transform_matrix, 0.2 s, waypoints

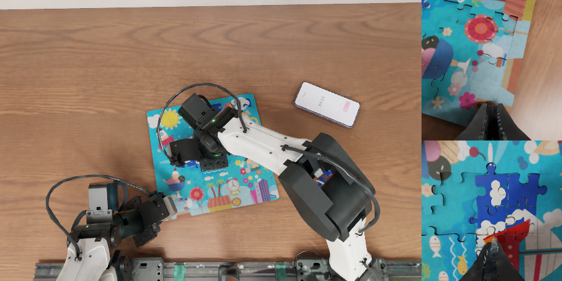R 281 60 28, 3 21 -98, 98 18 7, 0. L 138 157 20, 28 -60 -75, -90 -43 1, 0. Camera 27 30 890, 33 1 -95, 0 -100 -2
right matrix: -0.193 0.981 0.030 0.281 0.961 0.183 0.207 0.060 0.198 0.069 -0.978 0.028; gripper: 0.000
left matrix: 0.331 -0.901 0.281 0.138 -0.673 -0.434 -0.599 0.157 0.661 0.009 -0.750 0.020; gripper: 0.000

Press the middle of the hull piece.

right matrix: -0.192 0.981 0.024 0.281 0.963 0.184 0.196 0.059 0.188 0.061 -0.980 0.024
left matrix: 0.369 -0.896 0.247 0.128 -0.700 -0.443 -0.561 0.162 0.612 0.035 -0.790 0.010
